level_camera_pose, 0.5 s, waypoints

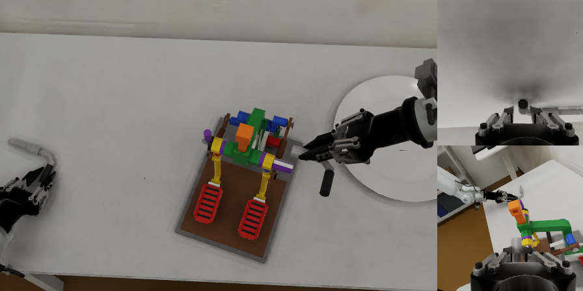R 142 778 345, -77 64 2, 31 35 88, 19. L -381 1080 430, 30 49 82, -94 -1 35, 31. Camera 1092, 0 91 42, 100 0 0
R535694336423564502531535588019 L405770358530549582406499535031

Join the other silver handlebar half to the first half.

R535694336423564502531535588000 L405770358530549582406499535000
